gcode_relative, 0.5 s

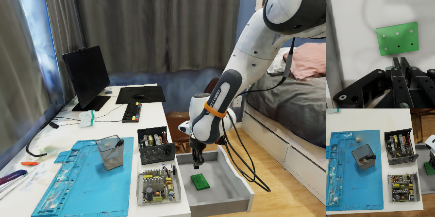R 542 46 -44, 2 0 -100, -93 35 -2, 4. Camera -1 456 535, 83 -38 -40, -43 -90 -2

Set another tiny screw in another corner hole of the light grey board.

G91 G1 X-2.1 Y6.7 Z97.4 A0.2 B0.0 C0.3 S0.4
